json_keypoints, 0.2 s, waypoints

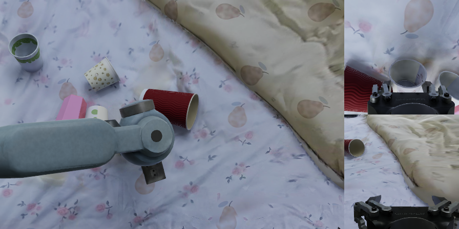R 309 -326 114, 80 22 -56, 29 -96 4, 104. L 529 131 29, 45 15 -88, -32 95 0, 61. Camera 124 36 913, 45 1 -89, 2 -100 0
{"right": {"points": [213.1, -353.0, 181.3, 290.5, -267.1, 111.8, 326.9, -385.1, 116.1]}, "left": {"points": [475.0, 112.8, 134.9, 516.3, 169.2, 29.3, 542.4, 92.5, 29.7]}}

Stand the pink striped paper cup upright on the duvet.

{"left": {"points": [476.6, 113.7, 143.3, 515.5, 166.5, 35.7, 541.5, 94.3, 37.1]}}
